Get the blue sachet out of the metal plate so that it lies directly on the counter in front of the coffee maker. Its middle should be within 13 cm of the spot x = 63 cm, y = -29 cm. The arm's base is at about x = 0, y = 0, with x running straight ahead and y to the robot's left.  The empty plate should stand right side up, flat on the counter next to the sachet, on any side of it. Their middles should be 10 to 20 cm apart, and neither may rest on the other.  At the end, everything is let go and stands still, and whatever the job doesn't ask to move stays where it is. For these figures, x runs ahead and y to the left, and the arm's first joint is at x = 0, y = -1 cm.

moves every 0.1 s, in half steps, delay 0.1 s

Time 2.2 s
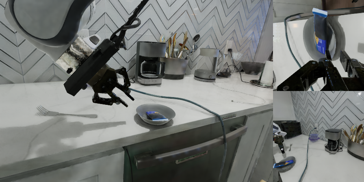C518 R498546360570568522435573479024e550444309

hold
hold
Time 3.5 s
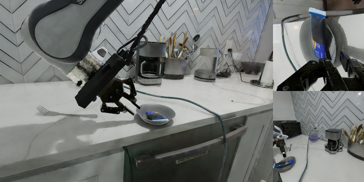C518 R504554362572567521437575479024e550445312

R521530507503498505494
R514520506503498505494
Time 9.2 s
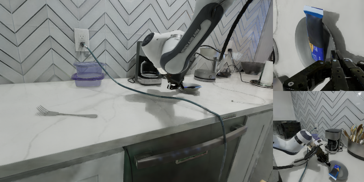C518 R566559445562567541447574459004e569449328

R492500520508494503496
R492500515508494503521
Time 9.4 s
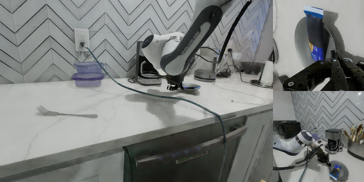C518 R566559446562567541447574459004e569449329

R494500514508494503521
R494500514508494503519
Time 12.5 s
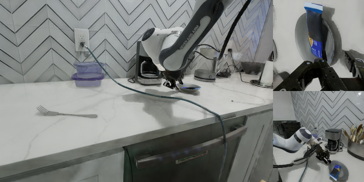C518 R562554445556573539440569459042e570447326

R522450518464510549517
R527468527464510549508
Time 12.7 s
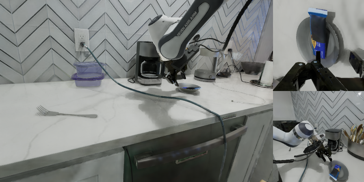C518 R565547445547584529429555456064e572445322

R528486531462510550500
R528498531460510551500
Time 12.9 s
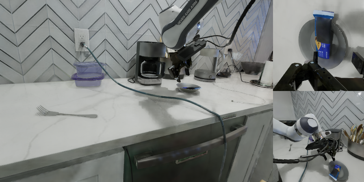C518 R568545446539589524423546456064e574445322

R526504534458510551500
R526508539457508554500
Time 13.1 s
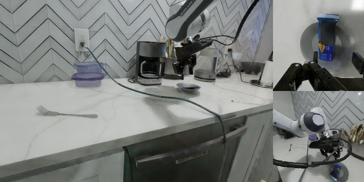C518 R573543447527595513415530456064e578447325

R522508540462506550500
R516508541468504544500
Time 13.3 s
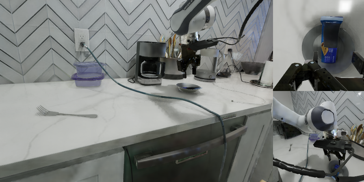C518 R576542448519598506412520457064e580449329

R499510534477500531500
R483512524484496521500
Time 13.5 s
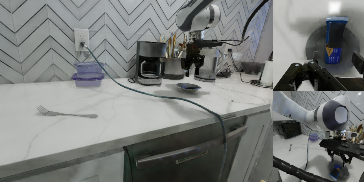C518 R580542451509600499409508459064e584453334

R473510513487494515500
R470508506490494512500
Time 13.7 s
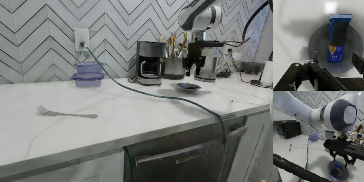C518 R580543453507600498409506459064e585455336

R472506502492494511500
R476506501492496511500
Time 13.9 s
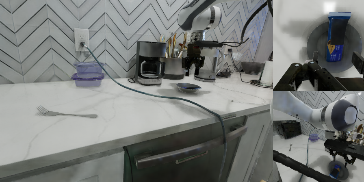C518 R579543453507600497409505458064e585455336

R483506502493496508500
R490506503495498504500
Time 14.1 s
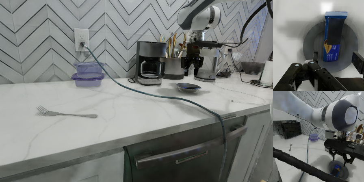C518 R577543452504600495410501457064e585456338

R495504504
hold
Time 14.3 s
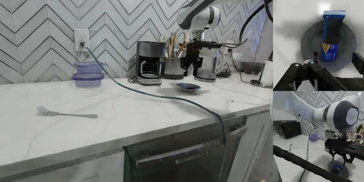C518 R577544453503600494410500456064e585457339

hold
R502496499
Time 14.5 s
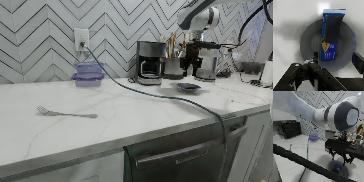C518 R576544453502600494410499456064e585458339

R503498496
R503498496
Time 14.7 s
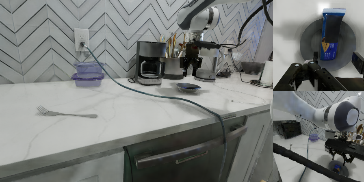C518 R576544453502600494410500456064e585458339

R503500496
R503500496
R503500496
R503498496
R503498496
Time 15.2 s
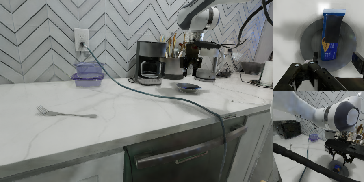C518 R576544453503600494410500456064e585458339

R501498497
R501498497
R500498496
R500498496
hold
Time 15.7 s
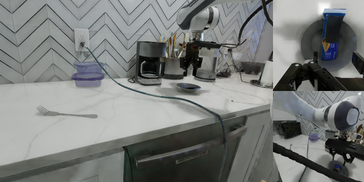C518 R577543453503600494410500456064e585458339

hold
hold
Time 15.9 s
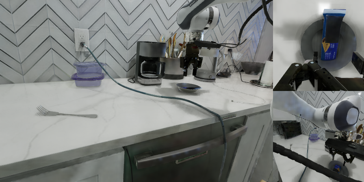C518 R577543453503600494410500456064e585457339

hold
hold
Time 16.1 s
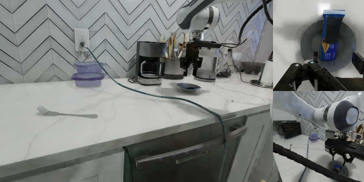C518 R577543453503600494410500456064e585457339

hold
hold
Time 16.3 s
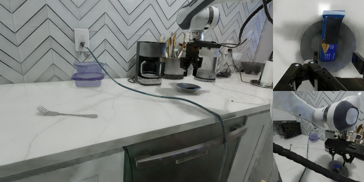C518 R577544452503600493410500456064e585457339

hold
R501516502
R502532499
R501558497501504502500
R501578497503506501500
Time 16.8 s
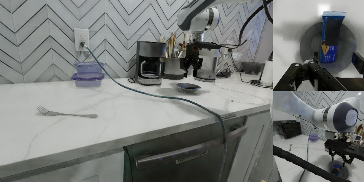C518 R577546452503600493410500456064e585457338

R500580500503506501500
R499574503
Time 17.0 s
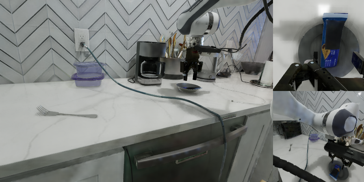C518 R577550451503600493410500457064e585457339

R497560508
R496550511
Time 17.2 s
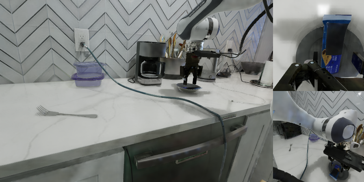C518 R577556450503600493409499458064e586458339

R495534513502502499494
R495522513502502499494
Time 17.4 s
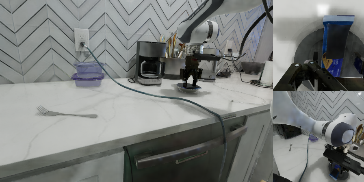C518 R578559450502600492409499458063e586458339

R496514515
R497510517
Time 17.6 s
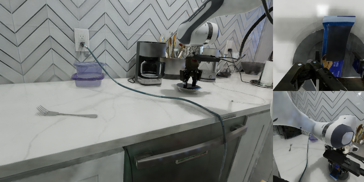C518 R577560449502600492409499458058e586458340

R497510517
R497510517
R496510515
